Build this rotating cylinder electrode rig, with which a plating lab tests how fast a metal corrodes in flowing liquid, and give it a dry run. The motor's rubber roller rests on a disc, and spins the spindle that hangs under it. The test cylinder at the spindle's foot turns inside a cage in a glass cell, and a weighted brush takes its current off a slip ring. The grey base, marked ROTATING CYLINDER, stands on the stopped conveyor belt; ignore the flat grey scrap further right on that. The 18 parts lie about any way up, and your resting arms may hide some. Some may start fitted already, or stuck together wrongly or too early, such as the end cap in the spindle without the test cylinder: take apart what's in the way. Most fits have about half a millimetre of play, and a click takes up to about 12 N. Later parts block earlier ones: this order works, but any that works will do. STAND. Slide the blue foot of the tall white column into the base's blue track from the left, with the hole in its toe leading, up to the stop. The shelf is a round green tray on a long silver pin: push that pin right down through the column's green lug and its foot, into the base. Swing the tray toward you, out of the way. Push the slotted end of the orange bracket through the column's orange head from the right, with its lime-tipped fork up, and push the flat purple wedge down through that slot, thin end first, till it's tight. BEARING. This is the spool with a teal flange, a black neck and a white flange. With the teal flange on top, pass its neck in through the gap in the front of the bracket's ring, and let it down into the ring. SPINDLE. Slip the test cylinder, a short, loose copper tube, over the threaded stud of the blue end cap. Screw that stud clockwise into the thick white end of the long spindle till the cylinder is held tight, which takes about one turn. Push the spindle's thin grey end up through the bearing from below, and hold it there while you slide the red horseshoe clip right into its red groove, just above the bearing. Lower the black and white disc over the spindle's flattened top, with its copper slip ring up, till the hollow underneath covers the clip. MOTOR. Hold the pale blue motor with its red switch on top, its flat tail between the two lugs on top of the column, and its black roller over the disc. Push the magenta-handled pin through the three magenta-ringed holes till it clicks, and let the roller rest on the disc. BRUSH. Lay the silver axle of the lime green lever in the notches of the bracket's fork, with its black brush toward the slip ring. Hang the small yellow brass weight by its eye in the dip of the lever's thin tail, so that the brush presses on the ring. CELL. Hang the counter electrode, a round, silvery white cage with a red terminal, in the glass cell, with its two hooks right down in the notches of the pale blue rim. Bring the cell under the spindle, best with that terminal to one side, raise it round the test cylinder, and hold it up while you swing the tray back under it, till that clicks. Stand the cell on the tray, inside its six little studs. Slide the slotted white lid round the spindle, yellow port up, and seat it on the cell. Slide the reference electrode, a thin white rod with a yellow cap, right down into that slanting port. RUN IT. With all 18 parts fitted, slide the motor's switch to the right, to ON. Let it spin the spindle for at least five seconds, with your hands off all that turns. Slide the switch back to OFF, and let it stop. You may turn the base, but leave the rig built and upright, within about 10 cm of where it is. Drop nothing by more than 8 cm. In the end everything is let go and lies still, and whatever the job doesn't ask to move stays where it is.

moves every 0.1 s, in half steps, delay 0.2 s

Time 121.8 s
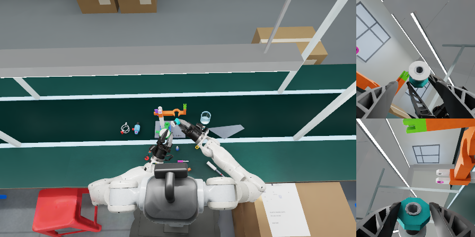C560 R494769401424473559478596514040e590770302 L484776387542451576552444435052e395775300

R500506504505506482490 L496514516504502518500
R498504503507508474490 L492526527504502525506e495498488
R498502508508510470490 L491530532505504528506e499502486
R497500510511514460490 L487544541505504540510
R498502512514518450490 L485552551508506548507
R497502510513518448490 L481552558509506550509
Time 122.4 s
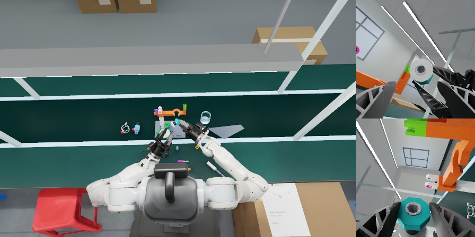C560 R494773404425491566506598520040e593768303 L483782393556459572560461430060e393774300

R495504509512518449490 L483552555510506551506e497490519
R495502509514516450490 L485546547510504544500e501496514
R494502510512516449490 L486540542507502536500
R493500512512518449490 L490528531503502527500
R490498510514516450490 L493522521501502519500
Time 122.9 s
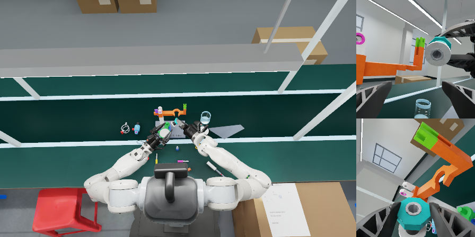C560 R495777407441519578556580523040e593765308 L480794405573480566566494425069e392771305

R491502509514516450490 L497514510501502510500
R491504511514516450490 L498506503
R490504510512516449490
R491504511512516449490
R490504513512516449490
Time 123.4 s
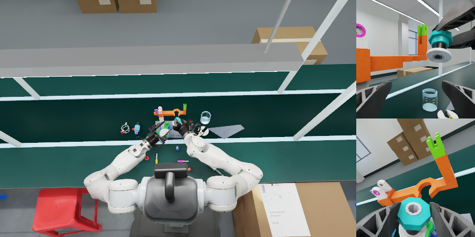C560 R495780410468533589590541517040e585768318 L479797408575485565565500424069e391770308

R492508514512518449490
R493508526510514457490
R493510537508510465490
R498502529505506482490
R497498510
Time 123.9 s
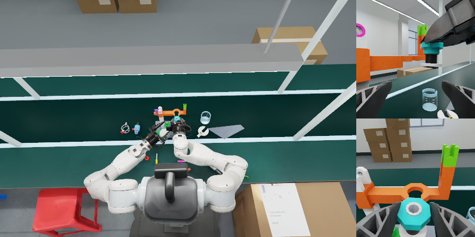C560 R494783416495532595600499505040e572771329 L479797408575486565565500424069e391769308

R499496502
R499496502
R499496502
R499496502
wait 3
R497498498
R496496495498498503490
R497496496
hold
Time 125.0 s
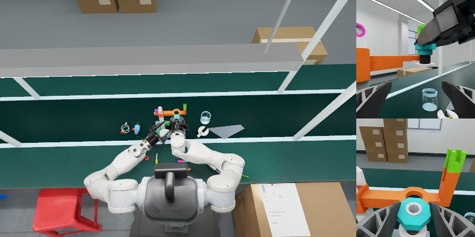C560 R493782417496532595600498505040e569771331 L479797408575486565565500424069e391769308

hold
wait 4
R502504501
R503506504499498497490
R503506504
R502502505
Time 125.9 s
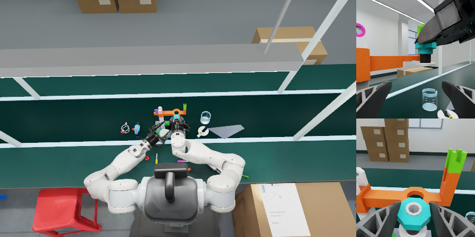C560 R493782417494533594600499506040e570771331 L479797408575486565565500424069e391769308

R501500507
R500500509e492510493
R500500509e490512492
R500502509
R501500507
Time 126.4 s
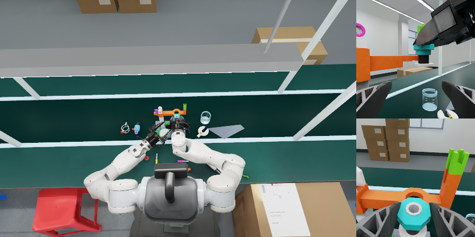C560 R494783418494533594600498507040e570771330 L479797408575486565565500424069e391769308

R499498506
R498498508
R500498509
R500498509e491510495
R498496508e490510494
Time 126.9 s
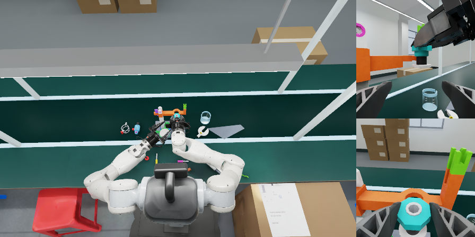C560 R494783420495533594600498507040e569772330 L479797408575486565565500424069e391769308

R499500506
R501500507
R500500509
R500498509
R500498509
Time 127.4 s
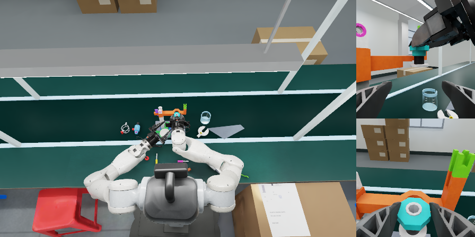C560 R494783422494533594600498507040e568773329 L479797408575486565565500424069e391769308

R500498509
R501500507
R501500510
R500500500
R500500500
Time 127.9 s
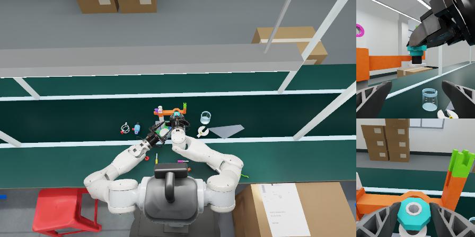C560 R494783423494533594600498507040e567773330 L479797408575486565565500424069e391769308

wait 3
R501500498
R500498496
R499498493
R499498493
R499498497
R500498500
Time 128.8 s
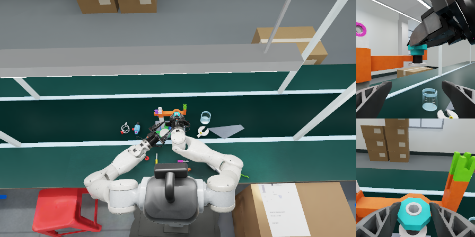C560 R493782422495533594600498506040e567773330 L479797408575486565565500424069e391769308

R501498503
R501498507
R500498509e493508496
R500498509e492508493
R499500506
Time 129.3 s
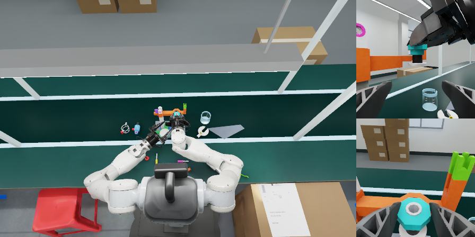C560 R494782423495533594600498507040e567773330 L479797408575486565565500424069e391769308

R500500504
R500498504
R499498506
R500498509
R500498509
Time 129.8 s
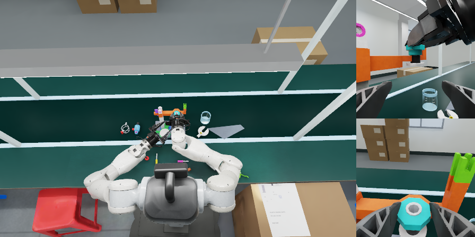C560 R494783424495533594600498506040e566774330 L479797408575486565565500424069e391769308

R500496509
R499496506
R499498506
R499498506
R500498509
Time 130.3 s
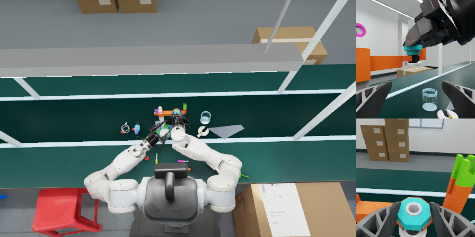C560 R494783426495533594600498507040e566773330 L479797408575486565565500424069e391769308

R500496509
R500496509
R499498506
R499498506
R499498506
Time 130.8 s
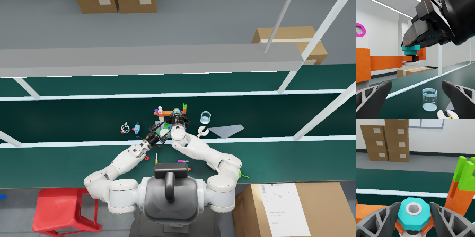C560 R494783427495533594600498506040e565773331 L479797408575486565565500424069e391769308

R498496508
R498498508
R498498508
R499498506
R498496503
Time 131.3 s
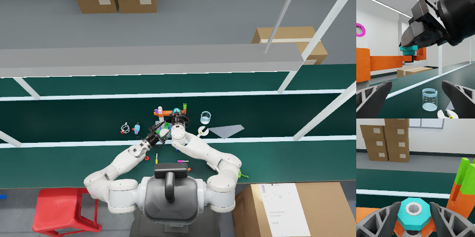C560 R494783429495533594600497506040e565773332 L479797408575486565565500424069e391769308

hold
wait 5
R502500501503500499490
R502500501505500498490
R502506501
R503510499
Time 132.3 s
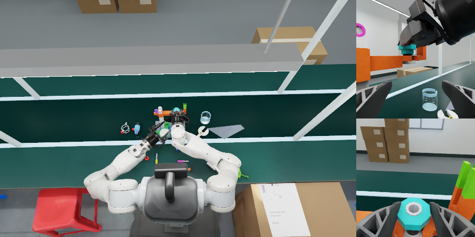C560 R493782430495531595600498506040e564772332 L479797408575486565565500424069e391769308

R503510499
R501510498
R500510500
R500506500
R501506498
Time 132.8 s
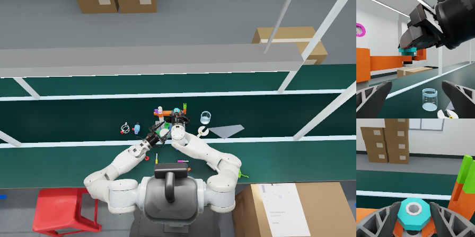C560 R493784430495531595600497506040e565773331 L479797408575486565565500424069e391769308

R501508498
R500510500
R502508501
R501508498
R501508498
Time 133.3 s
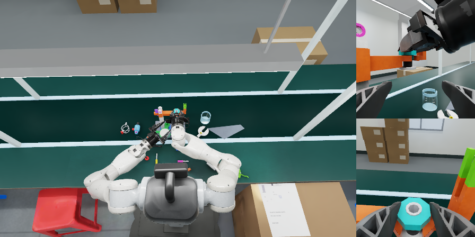C560 R493785430495531595600497506040e565773331 L479797408575486565565500424069e391769308

R501506498
R501506498
R501506498
R501506498
R501506498
R501506498
R500500500
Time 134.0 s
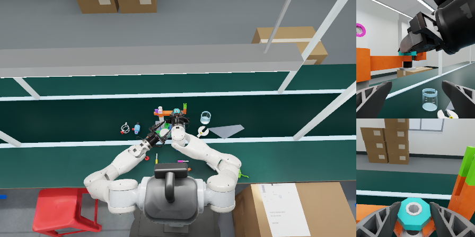C560 R494785430495530595600497506040e565773331 L479797408575486565565500424069e391769308

hold
hold
hold
R500500500500500500516
R500500500500500500516
R500500500500500500514
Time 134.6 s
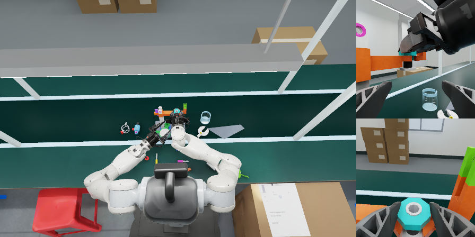C560 R494786430495530595600497506041e565773331 L479797408575486565565500424069e391769308

hold
hold
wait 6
R500490470
R502482442
R503498420497492501500
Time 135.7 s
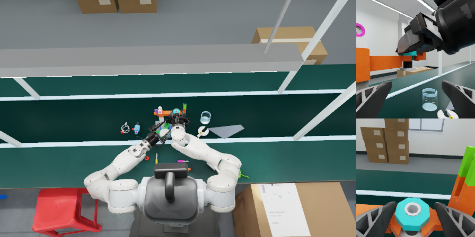C560 R494785428495531595600497506055e567773329 L479797408575486565565500424069e391769308

R506518410495486502500
R509532425493486501479
R503534445493486501479
R508560436489478499489
R512586417488472498500
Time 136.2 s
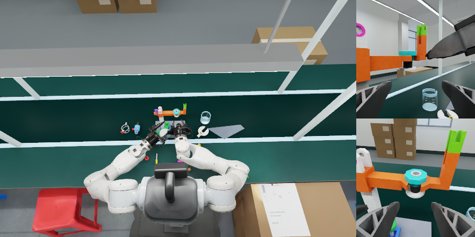C560 R495790409485535593599497517035e577773320 L479797408575486565565500424069e391769308

R515604415488474498500
R511612422488476498500
R513618432489478496500
R514622437490480497500
R514608446490482497500
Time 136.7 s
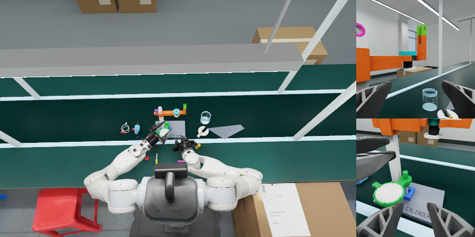C560 R497816389464545582592500540035e590769309 L479797408575486565565500424069e391769308

R513594452491486495500
R509562471497490498500
R505546478497494498500
R507520492
R501504498
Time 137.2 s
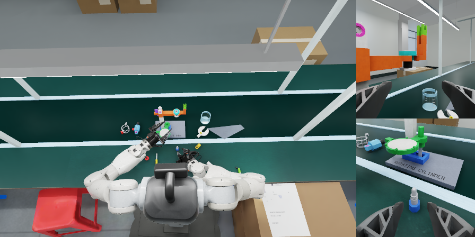C560 R499837379455550574586501551035e592768305 L479797408575486565565500424069e391769308

R498496503
R500496504
R500496504
R500496504
R500496504
R500496504
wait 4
R487512520502484501500
R473522540502468501500
R482524545501478498500
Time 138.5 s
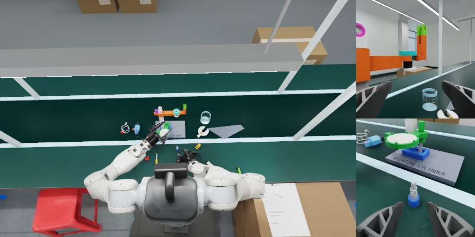C560 R497838379451550572583502556035e591768306 L479797408575486565565500424069e391769308

R488520534501492498500
R485518519
R489516517
R493510508498500499466
R499506502498500499466
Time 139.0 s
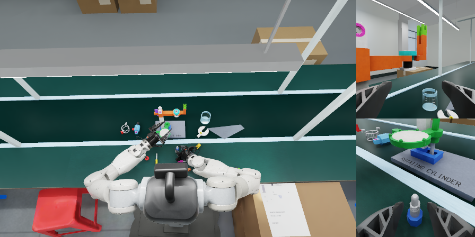C560 R492842388444549567577501564035e588770311 L479797408575486565565500424069e391769308

R501504498500500500480
R501502498500500500488
R499502497498500499488
R499504497498500499488
hold
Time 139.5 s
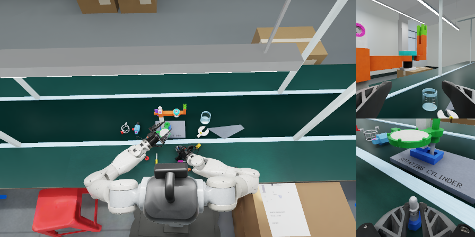C560 R492843388445550567577500564013e587770312 L479797408575486565565500424069e391769307

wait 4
R501474498 L499490490506500506500
R501446498 L498480483513500510500
R496412507498496515490 L498470474517500514491
R493396512496492528490 L497464469521500516491
R497400517493488537490 L496452457527500522486
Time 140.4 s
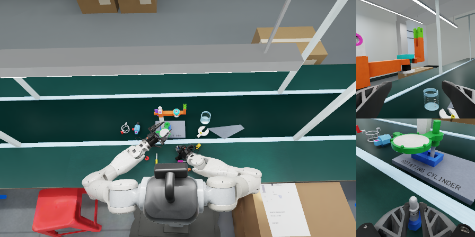C560 R492835387442550564576505565013e590767312 L479794405576486564565511425066e388766305

R493406517490484547490 L497442448534500526490
R496414520489484549490 L499436444536502527485
R499418522488484546490 L499436444535502528489
R500418521488484546490 L497444452532500525494
R500418521489484549490 L498452458528500520500
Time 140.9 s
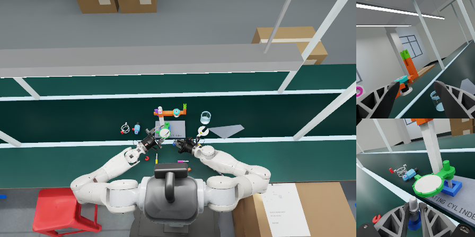C560 R489812388417527548555542572013e595761312 L477780393579487560558548434043e380757299

R497420521489484549490 L500466470517500514500
R497420521487484548490 L500474479513502510500
R498420520487484548490 L501486489507502504500
R497418519486484550490 L502496497
R495420518486484550490
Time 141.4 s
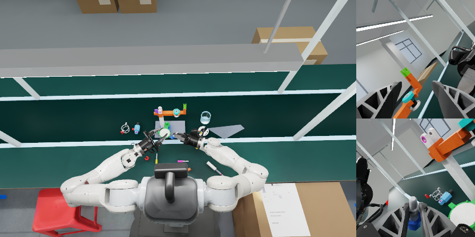C560 R488791391406491532517569570013e592763315 L476773386581488557550565443042e375750296

R495420518487484548490
R496430516490486543490
R497438514491488536490
R499456511493492526490
R500468509497496519490
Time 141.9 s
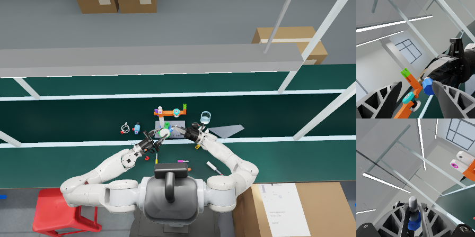C560 R486773394413456522477576561013e583769320 L476773386581487557550565443042e375749296

R502482505500498509490
R501492503
R501494503
R501494503
R501494503
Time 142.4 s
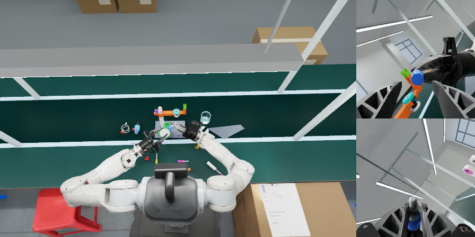C560 R486770395416450521470575558013e580771322 L476773386581487557550565443042e375749296

R501494503
hold
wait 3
L510496508503498502500
L518494517508496502500
L521494521508494502500
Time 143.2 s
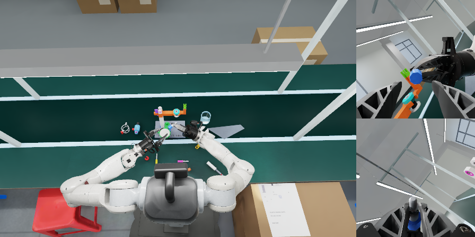C560 R486769395416450521470575559013e580770322 L477772386581487557550565443042e376751296

L518498521508494502500
L511498513
L501502507
L497504505
L498502503
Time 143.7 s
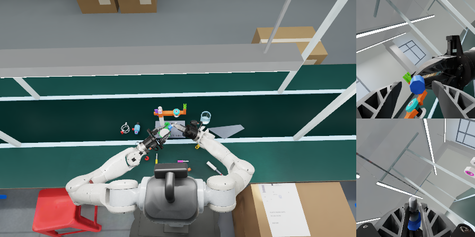C560 R486769395416450521470575559013e580770322 L481771389579484559551569449042e378755298

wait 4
L506502506
L514500512
L519498515
L519500515
L510500508499500502460
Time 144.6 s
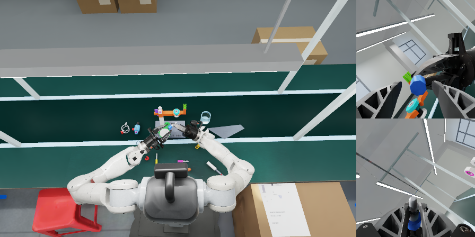C560 R486769395416450521470575559013e580770322 L484771392579485559551569449042e379757299

L501502503499500502460
L500500500500502500473
L499498502501500498479
L499498502500500500479
L500498500500500500479
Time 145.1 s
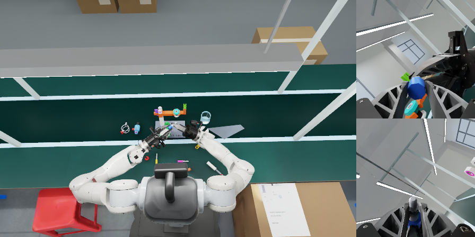C560 R486769395416450521470575559013e580770322 L485771393580486558550569448022e380758301

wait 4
R501502498500500500520
R501502498500500500520
R500502500500500500516
hold
hold
hold
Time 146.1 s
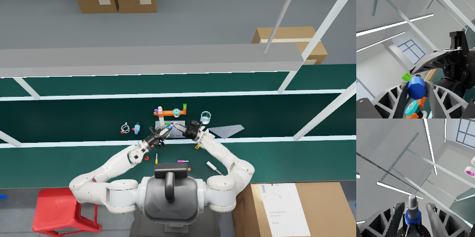C560 R486769395416450521470575559032e580770322 L485771393580485559551569448022e380758301

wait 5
R521512496
R543524489
R554536489
R552536488
R531522494
R512510500
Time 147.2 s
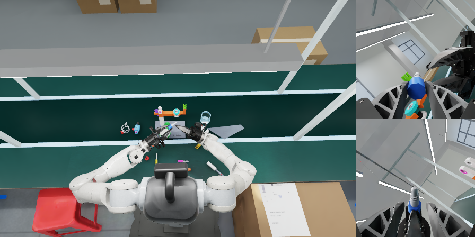C560 R495774393417449520469574560032e582770320 L485771393580486558550569448022e380758301

hold
hold
R506514490498504492500
R509528480498506483500
R513538468498508474500
R511542463499510470500
